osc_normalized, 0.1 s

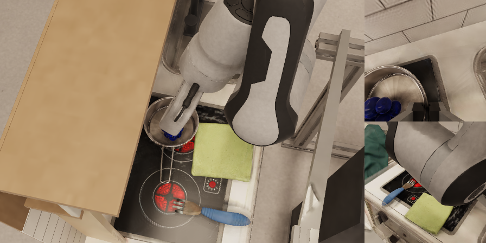R 408 -91 45, 31 11 -94, -21 -96 -18, 6. Camera 332 261 808, 8 -37 -92, -98 -21 0

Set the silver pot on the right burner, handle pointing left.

[-0.001, -0.001, -0.018, 0.000, 0.000, 0.000, 1.00]
